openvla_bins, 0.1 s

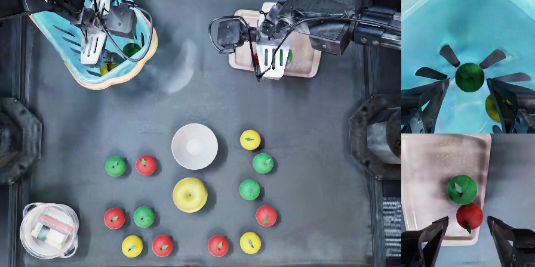R 146 -179 687, -2 6 100, -5 100 -6, 61. L -172 -198 694, 46 16 88, -15 98 -10, 56. Camera 719, 0 -7 -100

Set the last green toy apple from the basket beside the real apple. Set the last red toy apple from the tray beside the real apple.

128 128 129 128 128 128 255 128 128 129 128 128 128 228
